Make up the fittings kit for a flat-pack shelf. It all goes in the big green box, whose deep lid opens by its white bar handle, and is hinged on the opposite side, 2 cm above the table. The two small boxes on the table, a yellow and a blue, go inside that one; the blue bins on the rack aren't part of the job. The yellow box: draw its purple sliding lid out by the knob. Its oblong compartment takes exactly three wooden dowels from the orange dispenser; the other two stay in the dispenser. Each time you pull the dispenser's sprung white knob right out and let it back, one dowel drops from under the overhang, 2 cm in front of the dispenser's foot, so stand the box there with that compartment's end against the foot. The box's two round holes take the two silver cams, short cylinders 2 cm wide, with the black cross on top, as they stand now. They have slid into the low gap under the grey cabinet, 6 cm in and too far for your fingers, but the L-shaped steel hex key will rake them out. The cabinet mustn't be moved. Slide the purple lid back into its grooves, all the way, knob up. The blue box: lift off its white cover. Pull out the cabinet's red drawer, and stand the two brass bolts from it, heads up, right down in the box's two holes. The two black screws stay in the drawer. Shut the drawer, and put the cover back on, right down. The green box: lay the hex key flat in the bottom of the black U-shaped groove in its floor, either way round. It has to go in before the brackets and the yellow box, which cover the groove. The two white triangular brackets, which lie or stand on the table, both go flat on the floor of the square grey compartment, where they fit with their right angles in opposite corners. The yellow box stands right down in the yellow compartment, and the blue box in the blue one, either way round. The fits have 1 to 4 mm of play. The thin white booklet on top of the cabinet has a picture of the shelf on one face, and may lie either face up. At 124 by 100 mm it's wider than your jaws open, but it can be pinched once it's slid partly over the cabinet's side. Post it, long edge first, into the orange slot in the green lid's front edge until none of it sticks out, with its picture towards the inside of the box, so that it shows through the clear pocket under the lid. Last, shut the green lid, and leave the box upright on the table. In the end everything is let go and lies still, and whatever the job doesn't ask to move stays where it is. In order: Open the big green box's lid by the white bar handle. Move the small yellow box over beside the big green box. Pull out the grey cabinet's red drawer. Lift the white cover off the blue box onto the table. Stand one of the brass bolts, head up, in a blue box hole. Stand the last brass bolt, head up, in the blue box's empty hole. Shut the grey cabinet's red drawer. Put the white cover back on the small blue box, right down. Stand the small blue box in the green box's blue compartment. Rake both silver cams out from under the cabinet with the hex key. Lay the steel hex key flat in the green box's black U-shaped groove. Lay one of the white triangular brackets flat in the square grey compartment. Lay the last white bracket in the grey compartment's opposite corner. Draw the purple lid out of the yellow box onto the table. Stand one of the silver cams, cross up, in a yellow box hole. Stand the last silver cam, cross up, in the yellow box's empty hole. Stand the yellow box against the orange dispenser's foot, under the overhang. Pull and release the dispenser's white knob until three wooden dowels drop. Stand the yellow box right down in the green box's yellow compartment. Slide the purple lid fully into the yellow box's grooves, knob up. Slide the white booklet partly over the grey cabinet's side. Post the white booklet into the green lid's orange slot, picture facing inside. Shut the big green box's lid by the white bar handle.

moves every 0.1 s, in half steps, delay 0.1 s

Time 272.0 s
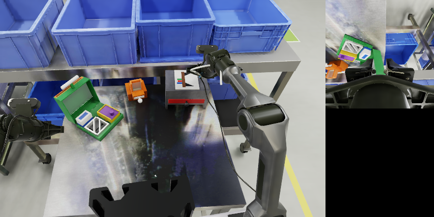C549 R545655428495579562400497495000 L403648348495583556400499491028

R502444502510502499500 L485522427513476496500
R505438497512500502500 L493522452509484497500
R507436495512500502500 L496524471505490497500
R507438495512500500500 L497522491500494498500
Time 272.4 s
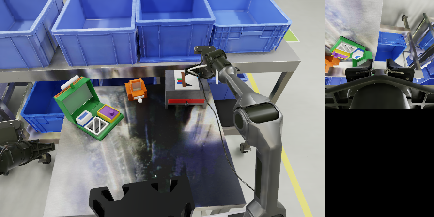C549 R544657430495579561400497496000 L401649331486576563403503476028

R505438495512500500500 L499520504
R505442495510500501500 L502520512
R505454495508500501500 L502520514
R503474496 L502520514
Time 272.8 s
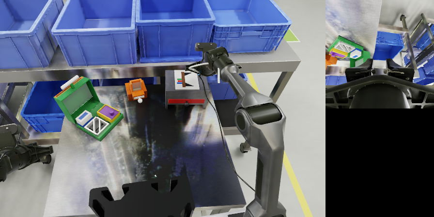C549 R544652430495577564400497496000 L400649329484575564404503473028

R502492498 L504520513
L504518511
R500504500 L503516507
R498504500 L501508504
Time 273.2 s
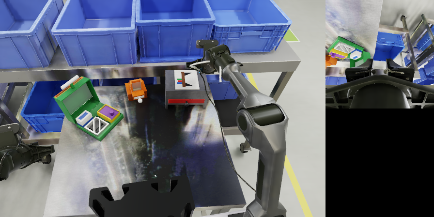C549 R545649430495576565400497496000 L400650330485576563404503473028

R500504502 L500504502
hold
hold
hold
